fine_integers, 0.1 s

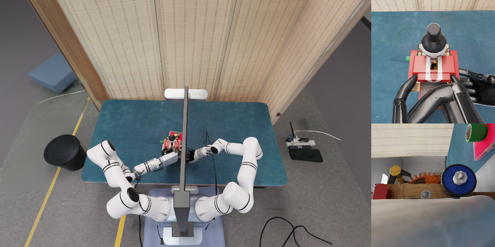R 392 18 130, 68 73 1, 0 1 -100, 47, tips -27 90 128, -43 127 148, -35 73 84, -48 74 69, -61 80 56. L 351 70 234, 69 -3 -72, -4 -100 0, 61, tips 32 82 125, 52 136 140, 44 73 82, 57 75 69, 70 80 55. Camera -156 -2 1303, 54 -1 -84, -1 -100 1
39238,1829,13046,-14823,5894,-5780,4710,-2719,8987,12823,-4273,12743,14801,-3489,7346,8386,-4757,7439,6909,-6148,8048,5580,35101,7036,23399,29050,-640,11640,6056,3247,8223,12521,5183,13603,13989,4445,7323,8228,5733,7510,6856,6989,8038,5455

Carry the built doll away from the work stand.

39238,1832,13045,-14830,5895,-5784,0,-2721,8982,12829,-4274,12742,14800,-3489,7346,8386,-4756,7439,6909,-6148,8048,5580,35218,7051,23316,29056,-641,11609,1564,3260,8190,12548,5187,13570,13987,4445,7323,8228,5732,7510,6855,6988,8038,5454
